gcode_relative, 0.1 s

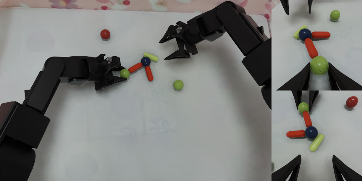R 509 -78 51, -12 69 -71, 99 17 0, 59. L 442 69 21, 6 -83 -55, -100 -7 0, 33. Camera 201 100 790, 23 -9 -97, -8 -99 7

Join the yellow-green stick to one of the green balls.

T1 G91 G1 X-0.2 Y-0.5 Z-0.6 A0.0 B0.0 C0.0 S60.1
T2 G91 G1 X0.0 Y0.0 Z0.0 A0.0 B0.0 C0.0 S23.2
